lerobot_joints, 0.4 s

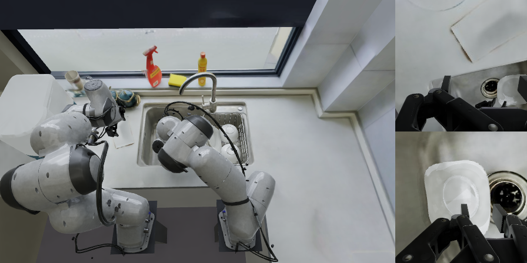R joints 59 51 -21 -115 -78 166 46, 473 64 102, 50 -20 -84, -82 19 -53, 39. L joints -13 -14 25 -150 9 137 109, 410 334 390, 0 0 -100, 97 -25 0, 89. Camera -147 -45 1421, 46 -1 -89, -2 -100 1
{"right_j1.pos": 58.7, "right_j2.pos": 51.2, "right_j3.pos": -20.8, "right_j4.pos": -115.0, "right_j5.pos": -77.7, "right_j6.pos": 165.6, "right_j7.pos": 45.9, "right_grip.pos": 44, "left_j1.pos": -13.5, "left_j2.pos": -13.7, "left_j3.pos": 25.2, "left_j4.pos": -150.2, "left_j5.pos": 8.6, "left_j6.pos": 137.4, "left_j7.pos": 108.5, "left_grip.pos": 100}

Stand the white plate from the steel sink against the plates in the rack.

{"right_j1.pos": 57.0, "right_j2.pos": 55.0, "right_j3.pos": -19.9, "right_j4.pos": -111.6, "right_j5.pos": -79.4, "right_j6.pos": 168.4, "right_j7.pos": 42.8, "right_grip.pos": 45, "left_j1.pos": -13.5, "left_j2.pos": -13.7, "left_j3.pos": 25.2, "left_j4.pos": -150.2, "left_j5.pos": 8.6, "left_j6.pos": 137.4, "left_j7.pos": 108.5, "left_grip.pos": 100}
